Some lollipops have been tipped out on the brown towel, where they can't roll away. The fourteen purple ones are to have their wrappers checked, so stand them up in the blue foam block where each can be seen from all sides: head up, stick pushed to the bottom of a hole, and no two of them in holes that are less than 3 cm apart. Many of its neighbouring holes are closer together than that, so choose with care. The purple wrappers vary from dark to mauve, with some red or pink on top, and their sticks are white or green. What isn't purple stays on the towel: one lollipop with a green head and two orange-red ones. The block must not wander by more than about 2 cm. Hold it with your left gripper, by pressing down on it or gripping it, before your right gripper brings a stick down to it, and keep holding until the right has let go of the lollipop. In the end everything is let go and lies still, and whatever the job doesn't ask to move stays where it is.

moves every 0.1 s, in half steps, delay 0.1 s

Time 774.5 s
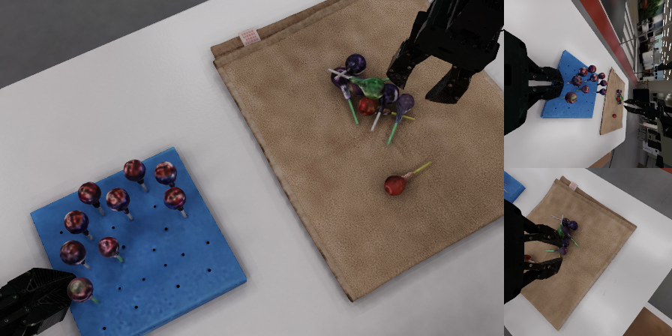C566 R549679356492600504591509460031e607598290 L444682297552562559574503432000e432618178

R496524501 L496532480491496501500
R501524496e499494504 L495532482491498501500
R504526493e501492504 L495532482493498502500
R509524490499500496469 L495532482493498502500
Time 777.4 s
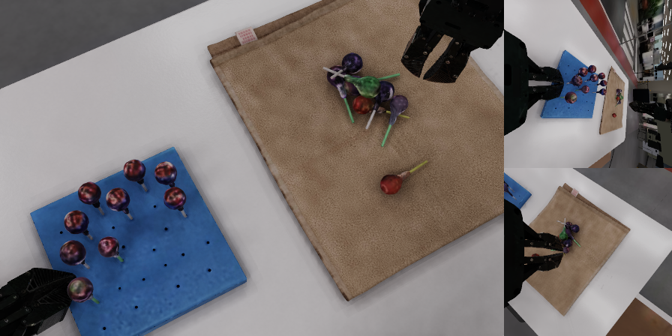C566 R549667356493600504592508461023e610591293 L444682297552562559574503432000e432618178

R502506499502500501510 L496534480491498501500
R502506499e507484504 L496534480491498501500
R502506501e505480506 L496534480491498501500
R506504502 L496534480491498501500
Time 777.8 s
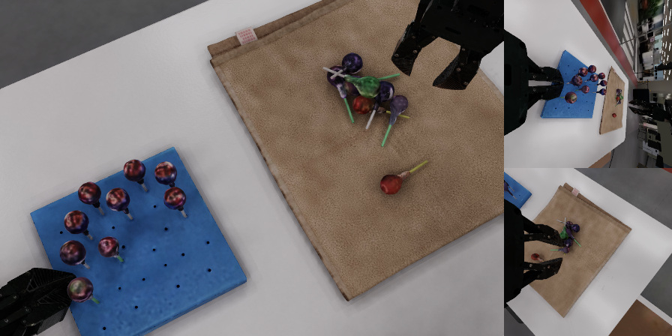C566 R549668356493600504592508461032e611590293 L444682297552562559574503432000e432618178

L496534480491498501500
L496534480491498501500
L496534480491498501500
L496534480491498501500
L496534480491498501500
L496534480491498501500
L496534480491498501500
R492510498507488496500 L496534480491498501500
R485522495517476493500 L496534480491498501500
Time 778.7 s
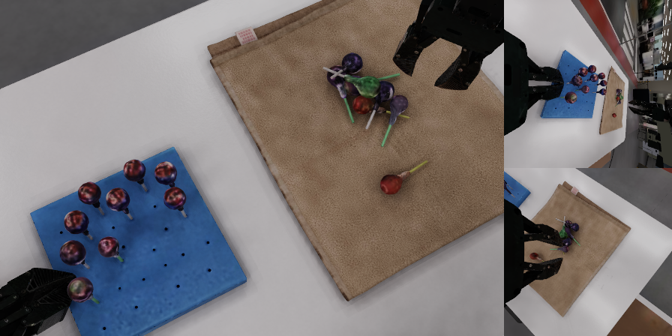C566 R549669356494600507593508464032e611589293 L444682297552562559574503432000e432618178

R483532493512480495500 L496534480491498501500
R491538495505490497500 L496534480491498501500
R496542501506492495500 L496534480491498501500
R494546498508488494500 L496534480491498501500
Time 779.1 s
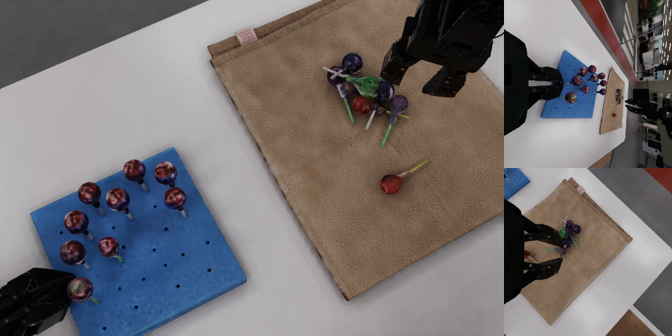C566 R547676357496599515596508474032e610590293 L444682297552562559574503432000e432618178

R495538496503492497500 L496534480491498501500
R499528498 L496534480491498501500
R504522499 L495534482491498501500
R508522494 L495532482491498501500
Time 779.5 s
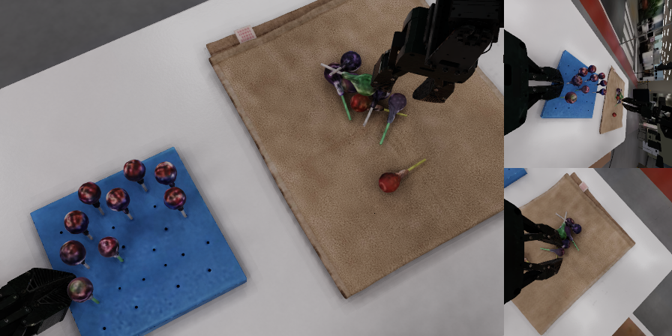C566 R545679358495598517597509478033e609592293 L444682297552562559574503432000e432618178

R509522492499500498467 L495532482491496503500
R509522490499500498467 L496532480491496503500
R515524486497500495477 L496532480493498502500
R516526482495500494494 L496532480493498502500
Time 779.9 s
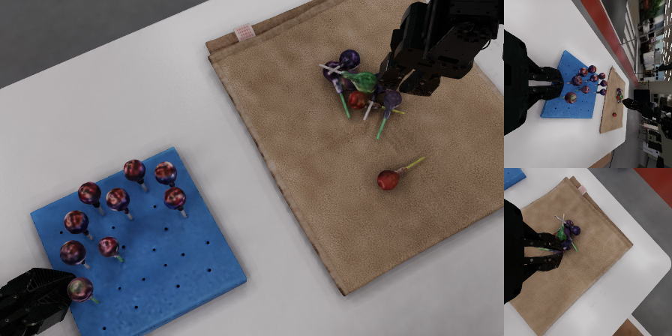C566 R544678359494598519597510478000e608592293 L444682297551562559574503433000e432618178

R515526479494498494500 L496534480491498501500
R515526479494498494500 L496534480491498501500
R515526479495500494500 L496534480491498501500
R517516480495500494500 L496534480491498501500
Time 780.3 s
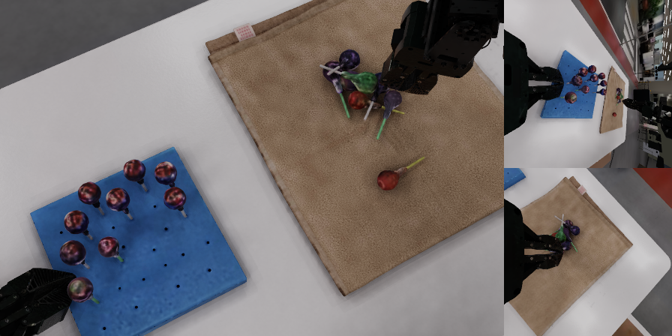C566 R544678359494598519597510477000e608592293 L444682297551562559574503433000e432618178

R516506482495498494500 L496534480491498501500
R518484489495498494500 L496534480491498501500
R515464498 L496534480491498501500
R505448510 L495532482491498501500
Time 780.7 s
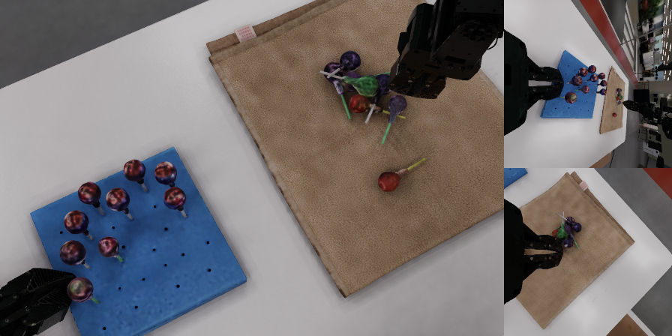C566 R547675357497599516597506478000e610590293 L444682297551562559574503433000e432618178

R503446511 L495532482491498501500
R501462509 L496534480491498501500
R502474507 L496534480491498501500
R501488502 L496534480491498501500
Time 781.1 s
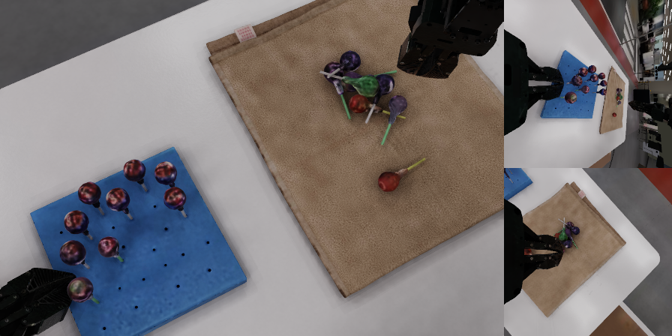C566 R547668359497599516597507478000e611588293 L444682297551562559574503433000e432618178

R501494502 L496534480491498501500
L496534480491498501500
L496534480491498501500
L496534480491498501500
L496534480491498501500
L496534480491498501500
L496534480491498501500
R498502493500500500532 L496534480491498501500
R498504487500500500532 L496534480491498501500
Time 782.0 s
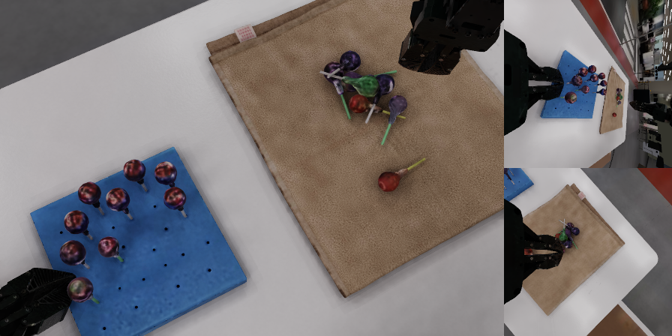C566 R547667359497599516597507478006e612587293 L444682297551562559574503433000e432618178

R497508482500500500525 L496534480491498501500
R497508482500500500510 L496534480491498501500
R496508484 L496534480491498501500
R496506484 L496534480491498501500
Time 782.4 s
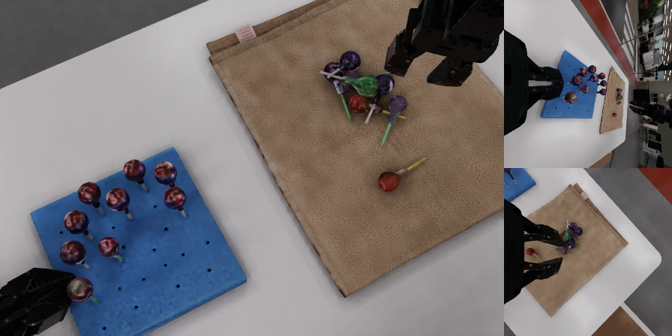C566 R547668355496599516597507478032e613588293 L444682297551562559574503433000e432618178

R499504489 L496534480491498501500
R499502496e501490502 L496534480491498501500
Re501490504 L496534480491498501500
L496534480491498501500
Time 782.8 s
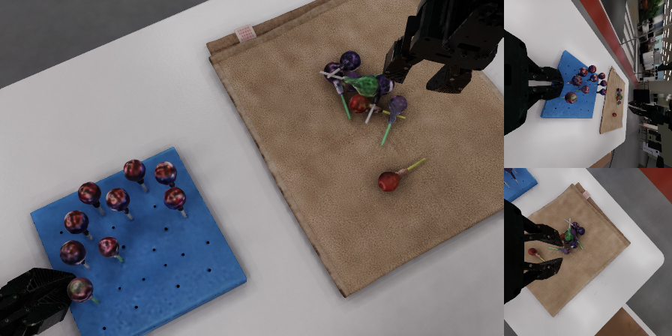C566 R546668354497599516597507478032e614587292 L444682297551562559574503433000e432618178

L496534480491498501500
L496534480491498501500
L496534480491498501500
L496534480491498501500
R496526505501498511500 L496534480491498501500
R493552508504496520500 L496534480491498501500
R508560507502500513500 L496534480491498501500
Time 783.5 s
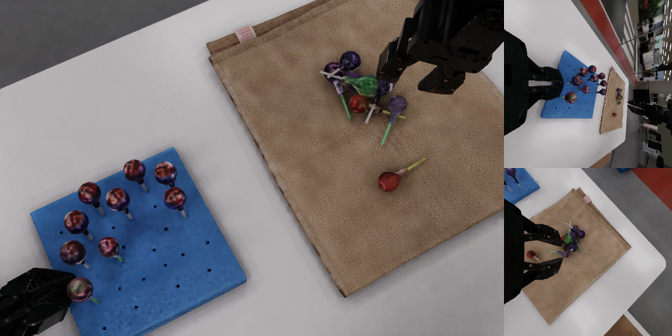C566 R544673356488597519597516480032e614588292 L444682297551562559574503433000e432618178

R506552502500500506500 L496534480491498501500
R499536502 L496534480491498501500
R498526499 L496534480491498501500
R499516502 L496534480491498501500
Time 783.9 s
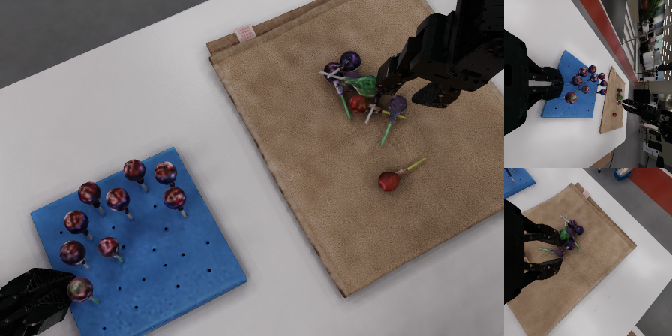C566 R545680356485597519596519480032e614590291 L444682297551562559574503433000e432618178

R500512500 L495532482491498501500
R500508500500500500468 L495532482491498501500
R501506498500500500468 L496534480491498501500
R502504499500500500478 L496534480491498501500
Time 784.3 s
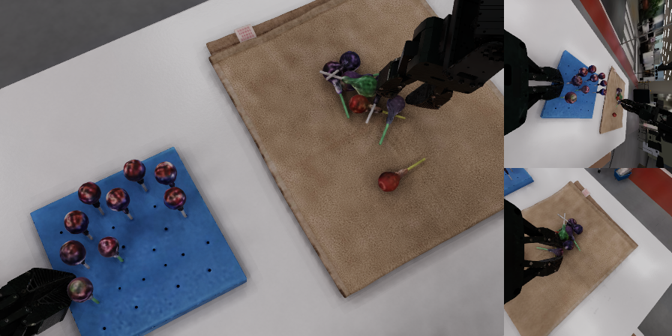C566 R544681357484597519596519480023e614591291 L444682297552562559574503433000e432618178

R502504499500500500478 L496534480491498501500
R502504499500500500478 L496534480491498501500
R502492501 L496534480491498501500
R504482501 L496534480491498501500
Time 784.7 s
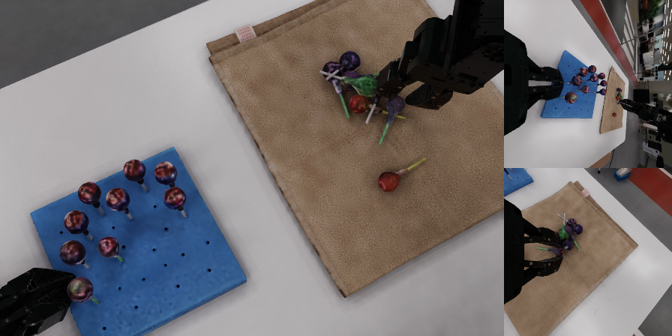C566 R545681356484597519596519480023e614590291 L444682297552562559574503433000e432618178

R506462506 L496534480491498501500
R507448511 L496534480491498501500
R506444514 L496534480491498501500
R505446512 L496534480491498501500
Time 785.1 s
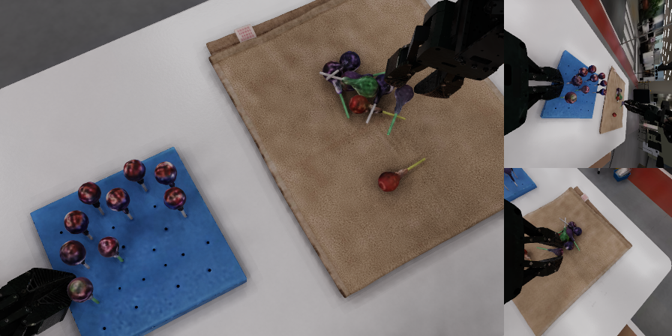C566 R546673358485597519596519480023e616588291 L444682297552562559574503433000e432618178

R504460507 L496534480491498501500
R502474507 L496534480491498501500
R501488502e498506499 L496534480491498501500
R501494502 L496534480491498501500
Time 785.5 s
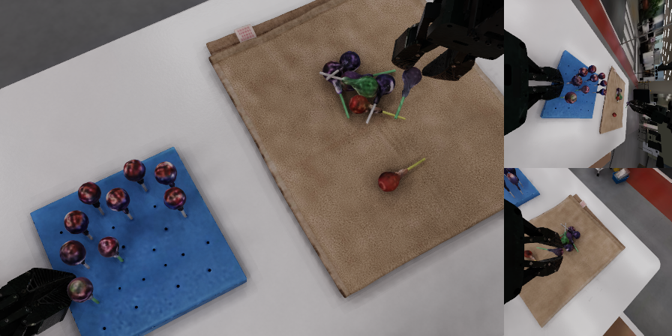C566 R547667359485597519596519480023e617586291 L444682297552562559574503433000e432618178

L496534480491498501500
L496534480491498501500
L496534480491498501500
L496534480491498501500
L496534480491498501500
L496534480491498501500
R476488484507494496490 L496534480491498501500
R453474469514488494490 L496534480491498501500
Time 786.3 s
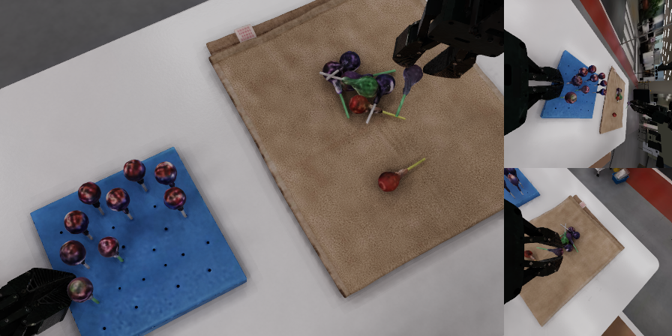C566 R546666359486597521597518481023e617587291 L444682297552562559574503433000e432618178

R413466442531472495490 L496534480491498501500
R396466430544460495490 L496534480491498501500
R380474409544452499490 L496534480491498501500
R381478411545452503490 L496534480491498501500
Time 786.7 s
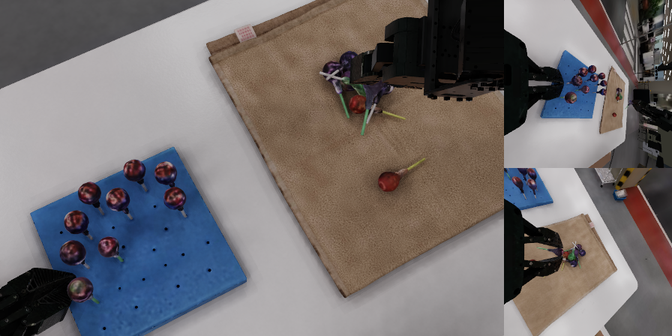C566 R527658348482587546598515510023e618590289 L444682297552562559574503433000e432618178

R380484409541450509490 L496534480491498501500
R381488409541450510490e483550480 L496534480491498501500
R385492410542452513490e480556477 L496534480491498501500
R385496410540452514490 L496534480491498501500
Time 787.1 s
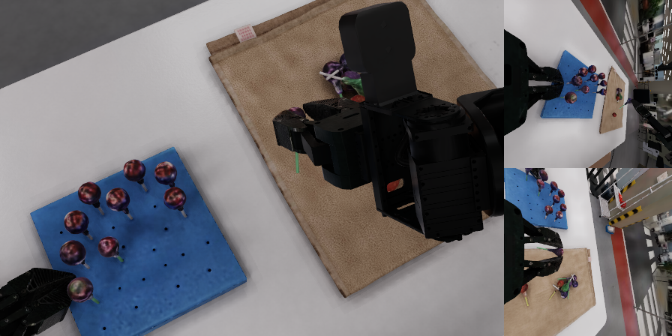C566 R502653333457565562587511549023e614598286 L444682297552562559574503433000e432618178

R389504412540452514490 L496534480491498501500
R388506413540452514490 L496534480491498501500
R394520417540456512490 L496534480491498501500
R398528425541460510490e451558470 L496534480491498501500
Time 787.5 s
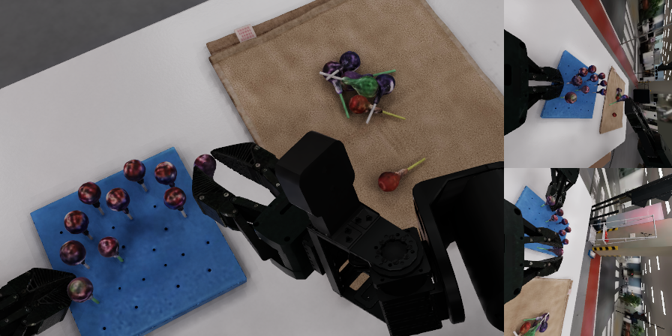C566 R477651317429537560564497577023e608607282 L444682297552562559574503433000e432618178

R417546437534468506490e451554468 L495534482491498501500
R434554455526476504490 L495532482491498501500
R461552476515486500490 L496532480493498502500
R485546489 L496532480493498502500
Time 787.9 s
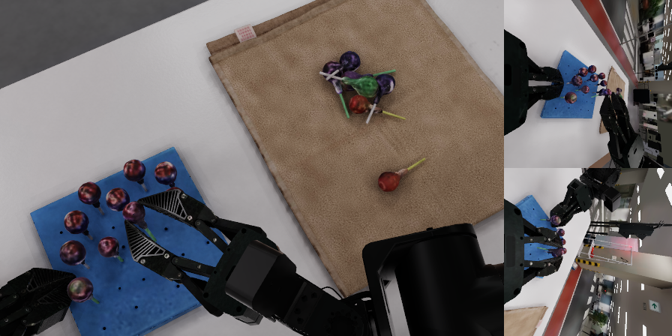C566 R463660307418523552549483585023e599615278 L444682297552562559574503433000e432618178

R495524496 L496534480491498501500
R497510495 L496534480491498501500
R499502496 L495534482491498501500
R499500496 L495532482491498501500
